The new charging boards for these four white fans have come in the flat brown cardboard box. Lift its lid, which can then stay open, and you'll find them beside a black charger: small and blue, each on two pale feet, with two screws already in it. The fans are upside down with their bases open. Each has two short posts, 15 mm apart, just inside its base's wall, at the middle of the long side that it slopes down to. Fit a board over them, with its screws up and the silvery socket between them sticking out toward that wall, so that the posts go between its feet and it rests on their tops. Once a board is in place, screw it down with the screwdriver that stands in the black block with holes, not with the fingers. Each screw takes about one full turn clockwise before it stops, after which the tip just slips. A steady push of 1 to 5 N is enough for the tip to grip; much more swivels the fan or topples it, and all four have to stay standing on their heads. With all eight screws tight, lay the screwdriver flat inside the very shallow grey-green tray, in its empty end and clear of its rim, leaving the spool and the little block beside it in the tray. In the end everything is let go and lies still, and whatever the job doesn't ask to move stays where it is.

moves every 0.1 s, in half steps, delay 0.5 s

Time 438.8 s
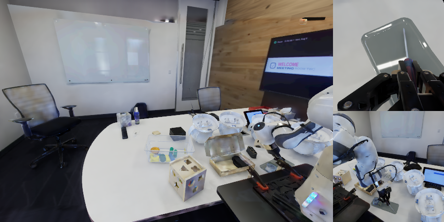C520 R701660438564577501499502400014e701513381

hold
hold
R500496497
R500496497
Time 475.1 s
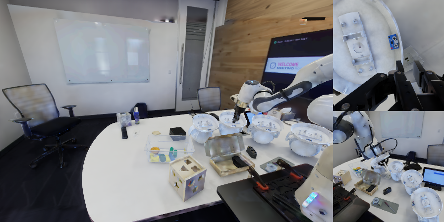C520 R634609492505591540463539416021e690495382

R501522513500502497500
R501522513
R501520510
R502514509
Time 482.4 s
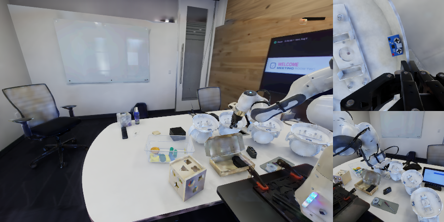C520 R633625495501591542473541413006e692507388

R505492509
R504494510
R502496509
R499498508
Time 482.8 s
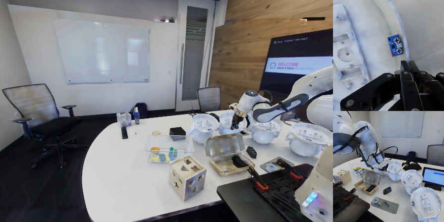C520 R633625490501591541474539412007e693505386

R499498508
R498500507
R498500507
R498500507
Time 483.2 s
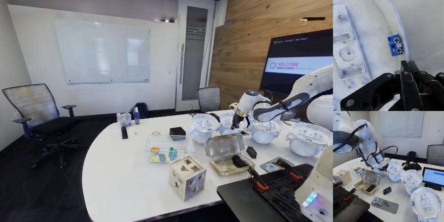C520 R634624490502591540474539412006e692504386

R497500505
R498502504
R498502504
hold
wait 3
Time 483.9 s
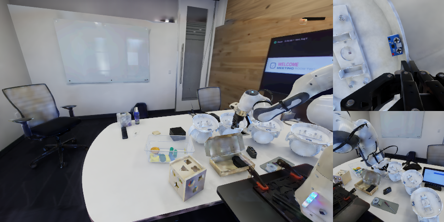C520 R634623491502591541473540412006e692504386

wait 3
R501502501500498500515
R501502501500498500515
R501502501500498500514
R500504497
R499506496
R499506493
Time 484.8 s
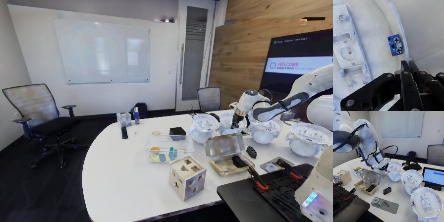C520 R634623491502591541473540412006e692504386

R500506494
R500504494
R502502496
hold
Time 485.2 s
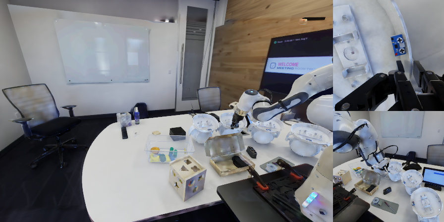C520 R634623492502591541473540412020e692504387

hold
R500490494
R501480489
R500460482
R499440472
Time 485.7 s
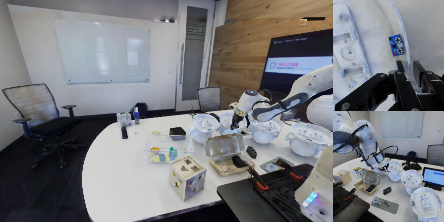C520 R634624492502591541474540412020e692504387

R501408456499502499540
R505382442500502497540
R509362428500502494540
R513352419499500493540
R517394429499500490540
R519440446498500489536
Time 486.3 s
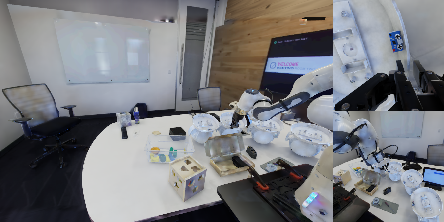C520 R633620491500591541473539412022e693502384

R516480461496502490526
R507494475498502494517
R504494486499502496507
R505492490
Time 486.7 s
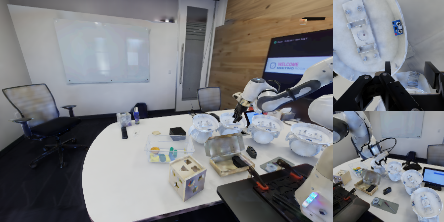C520 R631601485497591542472539412057e694491375

R507490493
R506490495
R503492497
R501494499
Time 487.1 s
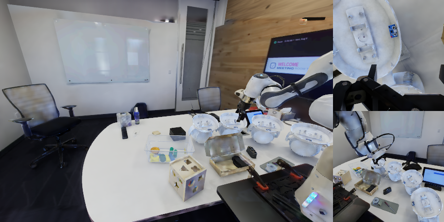C520 R633597480500591541474539412089e691484370

hold
hold
R496500501
R496502501
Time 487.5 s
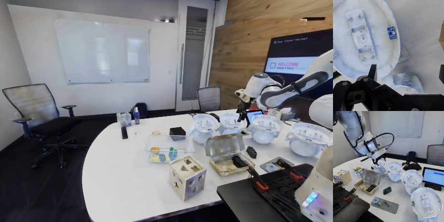C520 R634596479502591540474539412089e690483369

R496502501
R497500503
R497500503
R497500503
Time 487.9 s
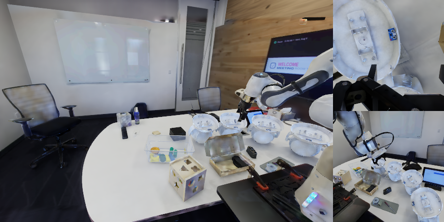C520 R634596479503591540474540412089e689481368

hold
hold
hold
hold
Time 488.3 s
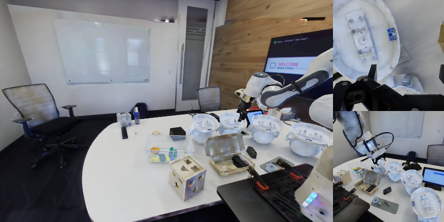C520 R634596479503591540473540412089e689481368

hold
hold
hold
hold
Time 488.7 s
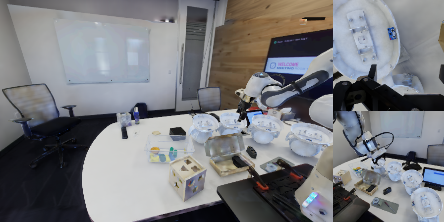C520 R634596479502591541473540412089e689481368

hold
hold
hold
hold
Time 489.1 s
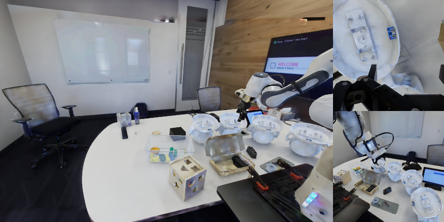C520 R633596479502591540473540412089e690482368

done
